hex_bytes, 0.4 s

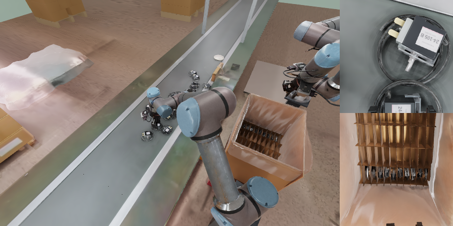R 619 583 630, 18 93 32, -86 -1 51, 24. L -106 934 709, 0 100 -1, -29 -1 -96, 53. Camera 958, -1 75 66, 100 2 0

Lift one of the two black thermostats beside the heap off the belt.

800800800800800800B878038018078008017F4DCA
